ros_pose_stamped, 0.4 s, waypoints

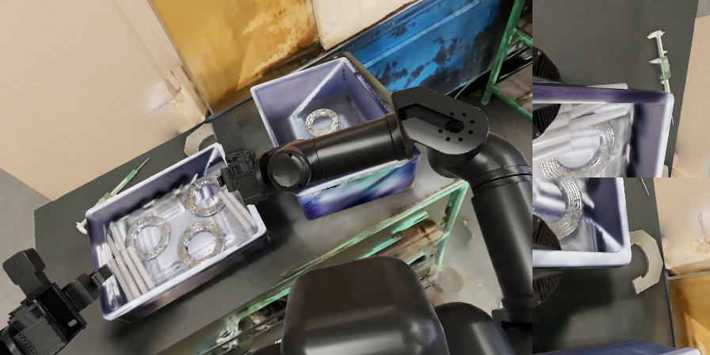R 532 181 159, 63 31 -71, 26 -95 -19, 20. L 343 512 184, 66 9 -75, 28 -95 14, 19. Camera -3 -1 875, 56 12 -82, -16 -95 -25
right_pose: {position: {x: 0.5320, y: 0.1813, z: 0.1587}, orientation: {x: -0.921, y: -0.089, z: -0.354, w: 0.135}}
right_gripper: {position: 0.0203}
left_pose: {position: {x: 0.3431, y: 0.5119, z: 0.1840}, orientation: {x: 0.922, y: 0.157, z: 0.353, w: 0.014}}
left_gripper: {position: 0.0193}

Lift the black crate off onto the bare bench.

right_pose: {position: {x: 0.5313, y: 0.1822, z: 0.1120}, orientation: {x: -0.920, y: -0.091, z: -0.358, w: 0.130}}
right_gripper: {position: 0.0000}
left_pose: {position: {x: 0.3403, y: 0.5078, z: 0.1360}, orientation: {x: 0.926, y: 0.152, z: 0.346, w: 0.017}}
left_gripper: {position: 0.0000}
